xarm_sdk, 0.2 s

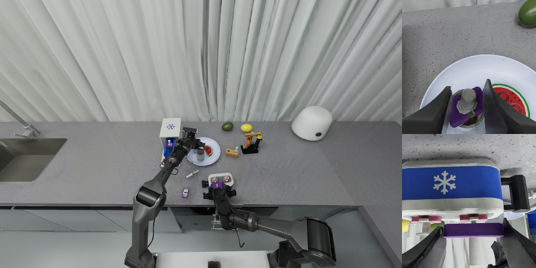R 272 -38 92, 80 7 -59, -8 100 1, 49. L 545 69 115, 73 -21 -65, -28 -96 -1, 30. Camera -64 31 822, 69 0 -73, -2 -100 -2
right.set_servo_cartesian([272.5, -38.1, 91.6, 179.3, 53.8, -176.0])
right.set_gripper_position(423)
left.set_servo_cartesian([544.7, 68.8, 115.0, -179.4, -49.7, -16.8])
left.set_gripper_position(254)

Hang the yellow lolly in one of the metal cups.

right.set_servo_cartesian([272.5, -38.1, 91.5, 179.4, 53.8, -175.9])
right.set_gripper_position(60)
left.set_servo_cartesian([544.9, 69.0, 112.9, -179.4, -49.3, -16.8])
left.set_gripper_position(258)
